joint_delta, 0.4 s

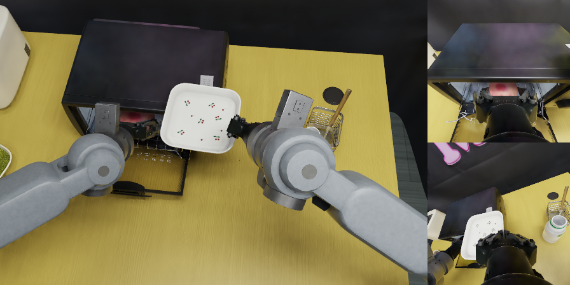R joints -17 54 -25 119 125 -14 80, 517 -39 247, 61 26 -75, -8 -92 -39, 4. L joints 29 -40 31 -104 -94 24 -54, 594 196 99, 71 -2 -70, -2 -100 1, 82. Camera 94 -28 995, 45 4 -89, 8 -100 0

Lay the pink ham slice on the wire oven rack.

R583588463295496424410496 L500484509537518496523513
